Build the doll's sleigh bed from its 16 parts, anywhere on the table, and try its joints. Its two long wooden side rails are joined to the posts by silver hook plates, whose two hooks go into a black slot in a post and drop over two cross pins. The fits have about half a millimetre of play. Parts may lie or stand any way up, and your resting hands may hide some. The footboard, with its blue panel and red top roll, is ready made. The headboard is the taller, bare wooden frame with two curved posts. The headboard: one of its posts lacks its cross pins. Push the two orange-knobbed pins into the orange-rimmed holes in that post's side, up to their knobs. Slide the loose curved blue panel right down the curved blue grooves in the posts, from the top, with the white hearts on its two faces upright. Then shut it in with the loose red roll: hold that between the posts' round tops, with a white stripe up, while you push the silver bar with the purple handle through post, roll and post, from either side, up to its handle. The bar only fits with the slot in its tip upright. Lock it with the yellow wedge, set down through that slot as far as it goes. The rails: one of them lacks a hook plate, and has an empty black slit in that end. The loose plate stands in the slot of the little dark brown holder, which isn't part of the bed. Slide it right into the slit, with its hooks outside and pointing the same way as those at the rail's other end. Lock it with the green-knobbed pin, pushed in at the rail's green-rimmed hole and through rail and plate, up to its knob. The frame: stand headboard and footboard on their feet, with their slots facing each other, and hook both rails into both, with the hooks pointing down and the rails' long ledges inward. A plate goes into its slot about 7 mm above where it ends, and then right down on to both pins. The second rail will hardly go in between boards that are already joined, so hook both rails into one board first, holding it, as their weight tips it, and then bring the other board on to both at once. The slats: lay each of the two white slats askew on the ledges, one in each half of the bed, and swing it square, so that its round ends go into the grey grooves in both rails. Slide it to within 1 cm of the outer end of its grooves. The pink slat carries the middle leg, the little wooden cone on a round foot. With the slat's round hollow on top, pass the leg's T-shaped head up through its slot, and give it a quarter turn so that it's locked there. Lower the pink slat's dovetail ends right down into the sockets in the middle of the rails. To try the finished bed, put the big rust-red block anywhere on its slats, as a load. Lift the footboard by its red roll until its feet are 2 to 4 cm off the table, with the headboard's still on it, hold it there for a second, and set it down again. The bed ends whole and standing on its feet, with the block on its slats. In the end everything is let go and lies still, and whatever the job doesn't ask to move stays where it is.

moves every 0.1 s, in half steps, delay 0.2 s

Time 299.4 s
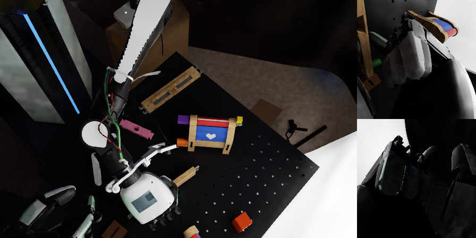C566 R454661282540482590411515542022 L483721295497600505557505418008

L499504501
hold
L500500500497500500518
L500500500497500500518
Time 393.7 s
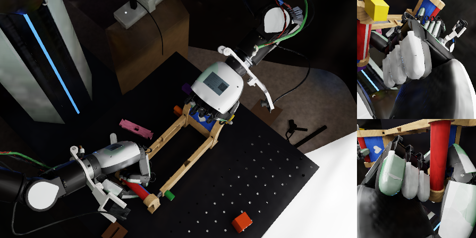C566 R475711298523597492433509426007 L514699344471594521431495428016

R504498504 L514514512504500493490
R501498507 L514514512506500494490
R501498507 L514514512506500494490
R500500506 L511514512506500494490
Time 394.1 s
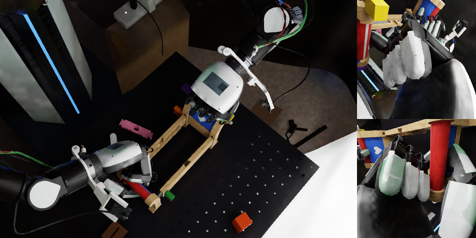C566 R475712298522597492433509427007 L514699344472594520431495427016

L511514512504500493490
L511514512504500493490
L511514512504500493490
L514514512506500494490
L514514512506500494490
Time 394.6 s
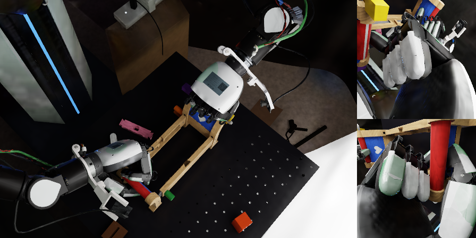C566 R476711299522597492433509427007 L514699344472594520431495427016

L511514512506500494490
L511514512504500493490
L511514512504500493490
L512514513504500493490
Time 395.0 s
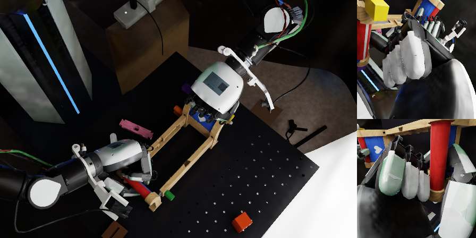C566 R476711299522597492433509426007 L514699344472594520431495427016

L514514512504500493490
L514514512506500494490
R504500504499498501497 L514514512506500494490
R507500510497498503497 L510514510506500494490
R511498512497498503497 L510514510504500493490
R511498514 L511514512504500493490
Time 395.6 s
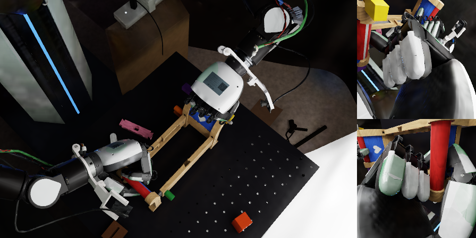C566 R476712299522597491433508426007 L514699344472594521431495428016

R511498512499498501497 L514514512504500493490
R510500510 L514514512506500494490
R507498507 L514514512506500494490
R504498504 L511514512506500494490
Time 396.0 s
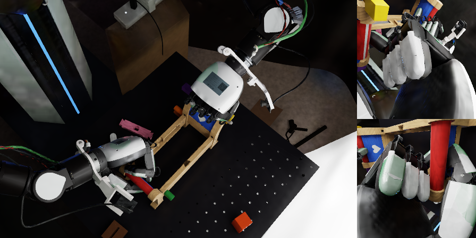C566 R477712301520597490433506426007 L514699344472594520431495427016

R503498506 L511514512504500493490
R503498506 L510514510504500493490
R503498506 L511514512504500493490
R501498504 L514514512504500493490
R501498504 L514514512506500494490
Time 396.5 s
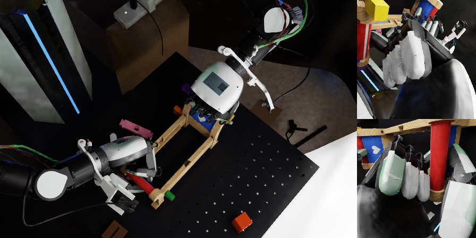C566 R477712301520597489433505426007 L514699344472594520431495427016

R501500504 L514514512506500494490
R501500504 L510514510506500494490
R501500504 L510514510504500493490
L510514510504500493490
L514514512504500493490
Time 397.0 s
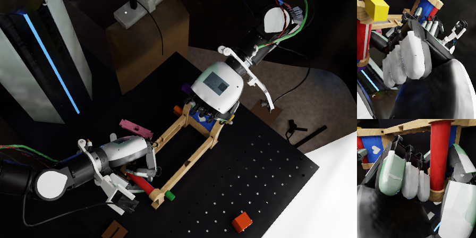C566 R477712301520597489433505426007 L514699344471594521431495427016

L514514512504500493490
L514514512506500494490
L511514509506500494490
L508514509504500493490
L505512509504500493490
L510512507504500493490
R499500496500502500497 L508512506504500493490
R496500490 L507512504506500494490
R496500493 L507512504504502496490
R496500493501502499497 L507512504503502494490
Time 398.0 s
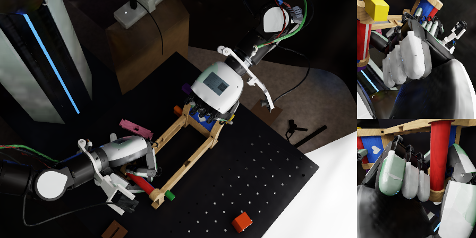C566 R477712301520597489433505426007 L514699344472594521432495427016

R497500491 L504510504503502494490
R496500490501502499497 L506510503503500494490
R496498490501502499497 L506510503504500493490
R496498493 L506510503504500493490
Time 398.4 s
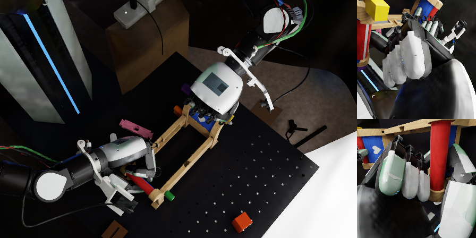C566 R477712301521597490433506426007 L514699344472594521431495427016

R497498491 L506510503503500494490
R497498491 L507512504
R497498491 L507512504
R497498491 L507512504
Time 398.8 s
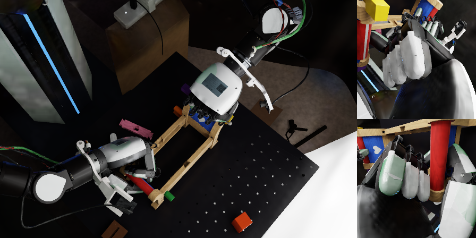C566 R477712301521597491433507426007 L513699344472594521431496427016

R499500493 L507512504
R499500493 L507510504
R499500493 L508510506
R499500493 L507512507
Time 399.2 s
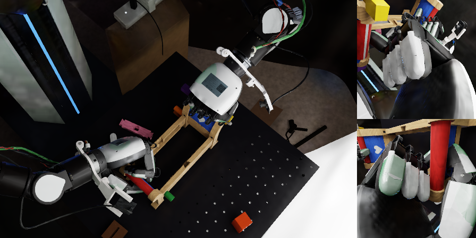C566 R477712301521597491433508426007 L513699344472594521431496427016

R499500496 L507512507
L508512506
L510512507
L510510507
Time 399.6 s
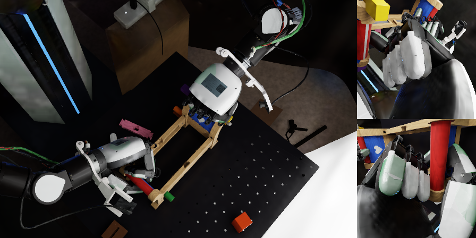C566 R477712301521597491433508426007 L513699343472594521431496427016

L507512507
L507512507
R500504500501500499497 L506510506504500496490
R500508500 L504510504504500496490
R497510500 L504508502
R496510498501500499497 L503508500504500496490
R497508500 L503506500503500494490
R497508500501500499497 L501506499
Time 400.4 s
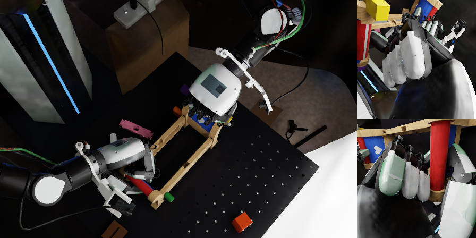C566 R477712300522597492433509426007 L513699343472594521431496427016

R499506499 L501504501
R497508500503500497497 L501504501
R497506500 L503504500
R497506500 L503504500
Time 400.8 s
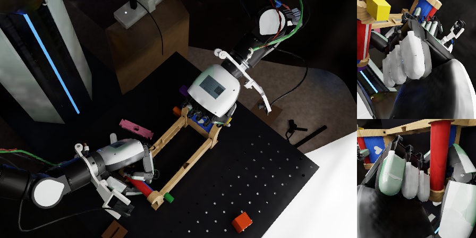C566 R477713300524597492433511427007 L513698343473594522432497427016

R497506500 L501506501
R497506500 L501504501
R497506500500500500540 L501504501
R497504500500500500540 L501504501
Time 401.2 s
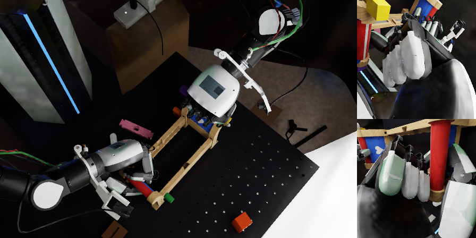C566 R477713300525597493433512427007 L513698343473594522432497427016

R497504500500500500538 L503504500
R499504499499500501525 L501504501
R499502499499500501517 L501504501
R500500500500500500511 L501506501
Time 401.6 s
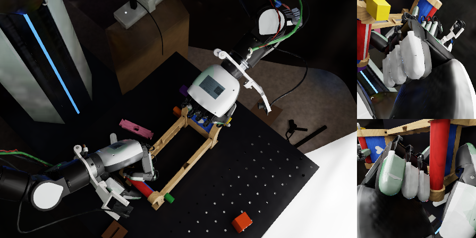C566 R477714300526596493433513427033 L513698343473594522432498427016

R500500500500500500508 L501504501
R500502500500500500507 L501504501
R500500500500500500506 L503504500
R500500500500500500505 L501506501
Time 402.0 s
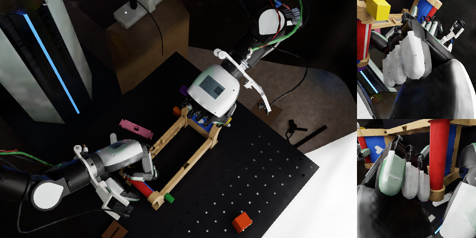C566 R477714300525596493433512426042 L513698343473594522432498427016

R500500500500500500505 L501504501
R500500500500500500505 L501504501
R500500500500500500505 L501504501
R500500500500500500505 L503504500
R500500500500500500505 L503504500
R500500500500500500505 L501504501
R500500500500500500505 L501506501
R500500500500500500505 L501506501
R500500500500500500505 L501504501
R500500500500500500505 L503504500
R500500500500500500505 L503504500
R500500500500500500505 L501504501
R500500500500500500505 L501504501
R499478499500500500505 L501506501501502499519
R499456496500500500505 L501506501501502499519
R497434491500500497505 L501486501501500499515
R496424490499502496505 L503460500499498501508
R478434494503510494505 L510444499496496504506
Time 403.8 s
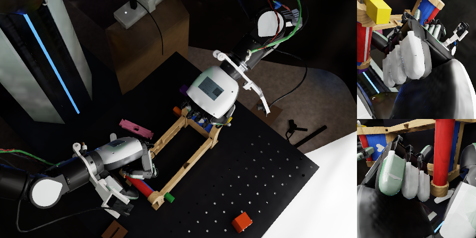C566 R476710301524597494434512426042 L512700343475594523431500428021

R460444502507516493505 L516438496493496504505
R436466511511524500505 L523440489493496504500
R423478518514530503505 L529446484493498504500
R439488517510522504505 L522458482491498505500
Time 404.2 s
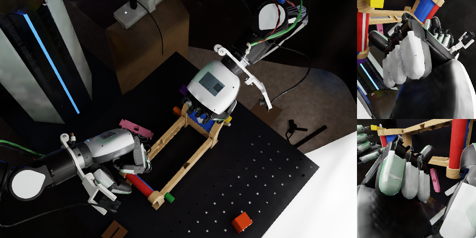C566 R472699301527596497429517432043 L514694344476594526431502428024

R436500520511522512486 L525462479491498505500
R433504522514530512486 L534462478493500504500
R431518530517532517491 L539466471493498504500
R433532531516530523500 L539474466491498505500
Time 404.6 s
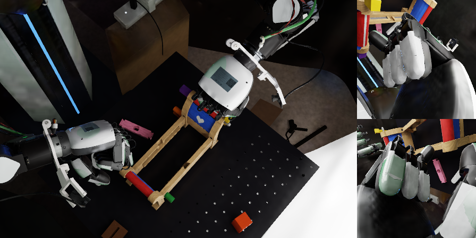C566 R462697305524597501418521447040 L520690344476594526431502428024

R446548527515526527500 L530482468494500506500
R455556529518522527500 L523486469494500506500
R473542523512512519500 L511486473494500506500
R483540519508508514500 L500484480494498506500
